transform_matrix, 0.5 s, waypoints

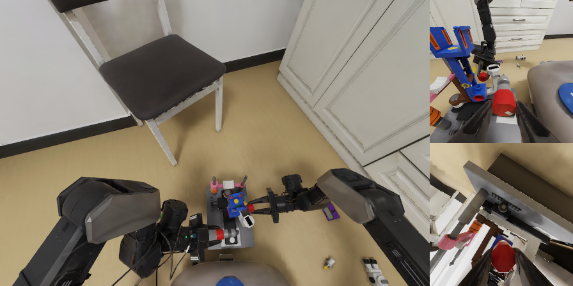R 333 -105 155, -7 97 -22, -85 -17 -50, 30. L 240 34 230, 7 -80 -60, -100 -10 2, 30. Camera 230 40 823, 51 0 -86, -1 -100 0
right matrix: 0.525 -0.848 -0.070 0.333 -0.153 -0.174 0.973 -0.105 -0.837 -0.500 -0.221 0.155; gripper: 0.030
left matrix: 0.071 -0.995 0.066 0.240 -0.593 -0.095 -0.799 0.034 0.802 0.018 -0.597 0.230; gripper: 0.030

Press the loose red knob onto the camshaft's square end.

right matrix: 0.527 -0.847 -0.072 0.330 -0.150 -0.176 0.973 -0.093 -0.837 -0.502 -0.220 0.156; gripper: 0.014
left matrix: 0.070 -0.995 0.066 0.240 -0.593 -0.095 -0.800 0.034 0.802 0.017 -0.596 0.230; gripper: 0.014
